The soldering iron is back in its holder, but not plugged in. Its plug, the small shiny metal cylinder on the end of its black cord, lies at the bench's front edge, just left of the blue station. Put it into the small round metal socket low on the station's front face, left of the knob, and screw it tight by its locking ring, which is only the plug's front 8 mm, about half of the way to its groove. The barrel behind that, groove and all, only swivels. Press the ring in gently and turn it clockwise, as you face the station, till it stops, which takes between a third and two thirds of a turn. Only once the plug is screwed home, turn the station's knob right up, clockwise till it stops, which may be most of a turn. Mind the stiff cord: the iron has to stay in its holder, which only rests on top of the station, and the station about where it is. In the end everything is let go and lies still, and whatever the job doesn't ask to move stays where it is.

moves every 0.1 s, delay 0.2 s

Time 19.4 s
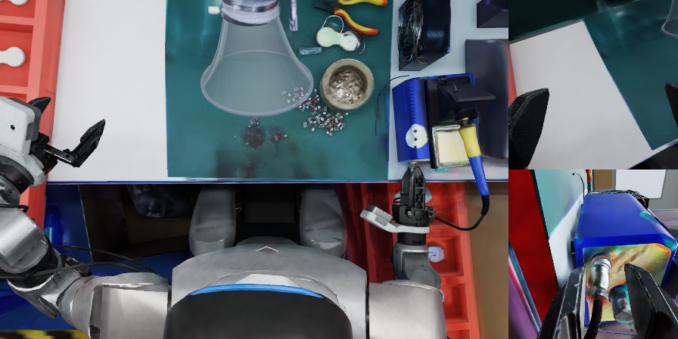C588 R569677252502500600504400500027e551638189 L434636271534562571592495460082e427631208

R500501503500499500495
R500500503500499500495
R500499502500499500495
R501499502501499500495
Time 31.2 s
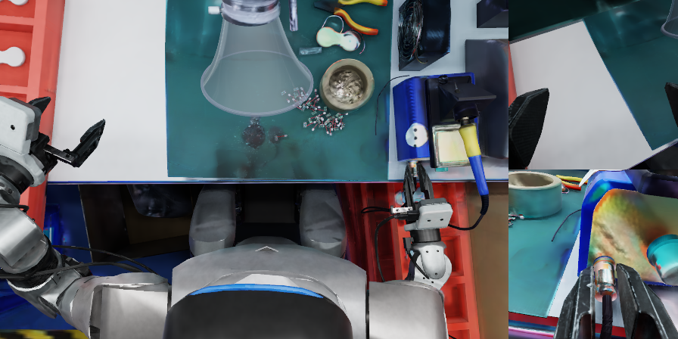C588 R569678253493520598599489509014e553636187 L434636271534562571592495460082e427631208

R500500500500500504500
R500500500499500505500
R500500500499500505500
R500500500500500505500
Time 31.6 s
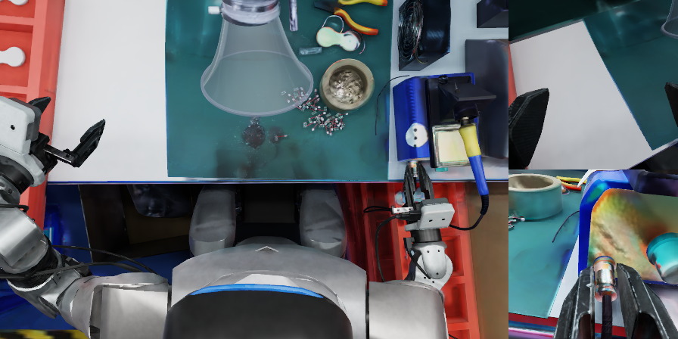C588 R569678253492520598599493509015e553636187 L434636271534562571592495460082e427631208

R500500500500500503500
hold
hold
hold
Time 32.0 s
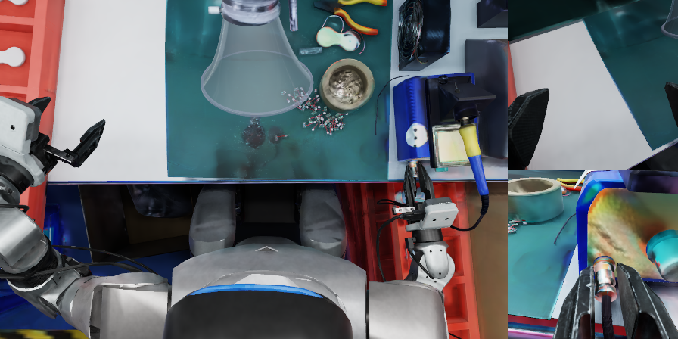C588 R569678253491520598600497510015e554636187 L434636271534562571592495460082e427631208

R499498498500501499521
R498496497500501497521
R497491494500501491513
R494489493500500487500
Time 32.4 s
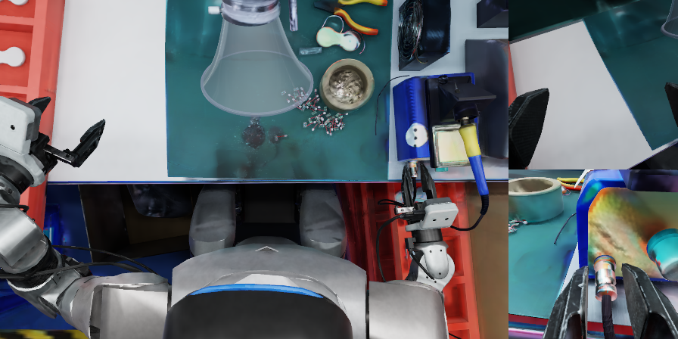C588 R569677252493521598600497508034e553635186 L434636271534562571592495460082e427631208

R496486492499499483500
R499485491500499481500
R506488491501499478500
R511490491502500477500
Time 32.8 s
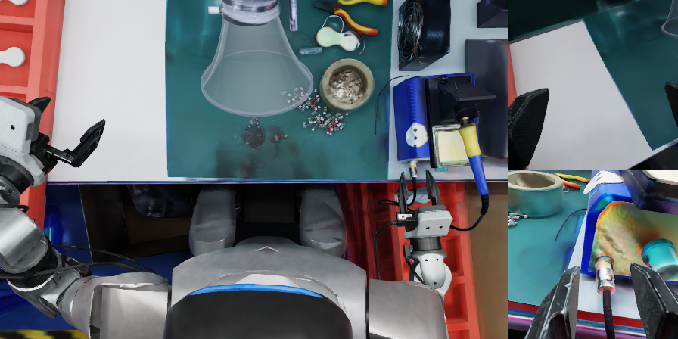C588 R569674248497523597597477508035e552632181 L434636271534562571592495460082e427631208

R514494493502500476500
R516498495502500476500
R516501497502499478500
R513502498502499482500
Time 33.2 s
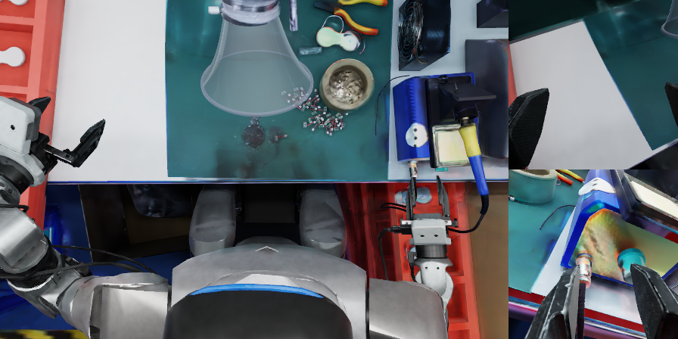C588 R573672247503520598588454507036e552632181 L434636271534562571592495460082e427631208

R511503497501499486500
R508501497501500490500
R507502498501500490500
R507501500501500489500
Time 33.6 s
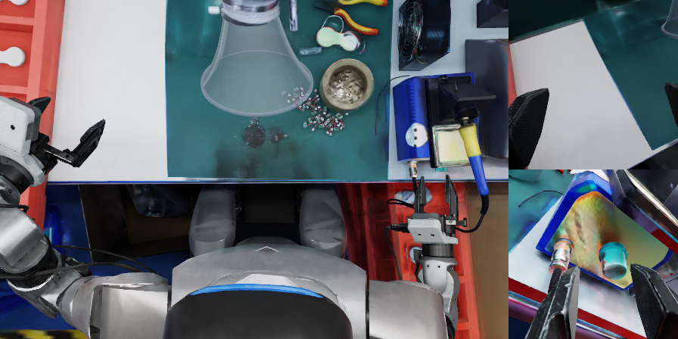C588 R577673247505517598579439507036e554634185 L434636271534562571592495460082e427631208

R508502500501499487500
R508502499501499488500
R505501499501499493500
R501501498
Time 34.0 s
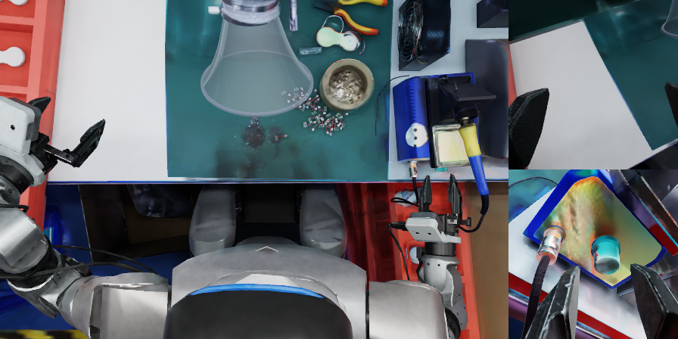C588 R579673248507514599569428506036e555635187 L434636271534562571592495460082e427631208

R501499498
R501498499
hold
hold
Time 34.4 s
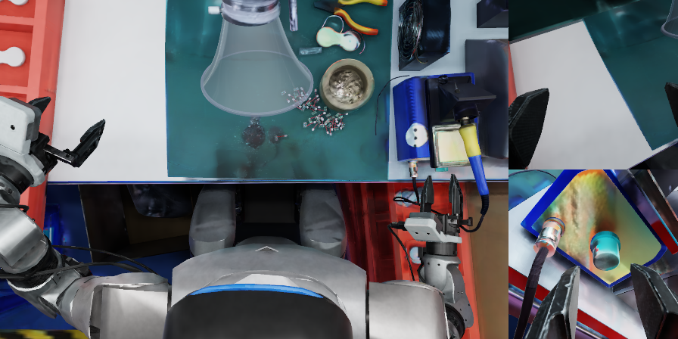C588 R580673248507514599568427506036e556635188 L434636271534562571592495460082e427631208

hold
hold
hold
hold
